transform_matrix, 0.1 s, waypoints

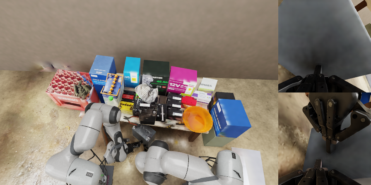R 296 21 57, 91 27 -31, 37 -27 89, 0. L 321 53 86, 54 -75 -38, -24 -57 78, 0. Camera -87 36 1490, 55 4 -83, 6 -100 -1
right matrix: -0.153 0.375 0.914 0.296 0.925 -0.270 0.266 0.021 0.346 0.887 -0.306 0.057; gripper: 0.000
left matrix: 0.804 -0.241 0.543 0.321 0.335 -0.571 -0.749 0.053 0.491 0.785 -0.379 0.086; gripper: 0.000

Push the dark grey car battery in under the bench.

right matrix: -0.126 0.341 0.932 0.320 0.933 -0.277 0.228 -0.006 0.336 0.898 -0.283 0.064
left matrix: 0.788 -0.261 0.558 0.344 0.359 -0.541 -0.760 0.026 0.500 0.799 -0.333 0.095
